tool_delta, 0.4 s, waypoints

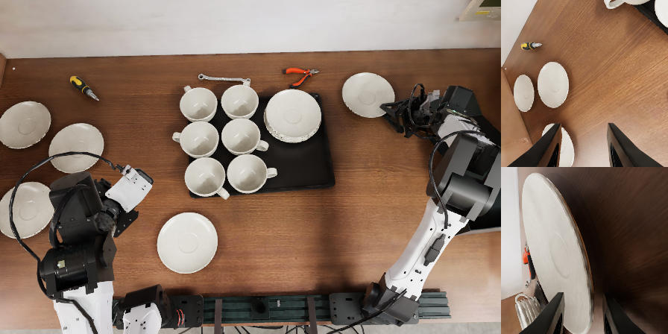R 383 896 507, -55 59 59, 38 81 -44, 29. L -289 679 201, -18 75 64, 67 57 -48, 36. Camera 920, -1 94 35, 100 1 0

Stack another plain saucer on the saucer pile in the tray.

R505495501500503499499 L500500500500500500499
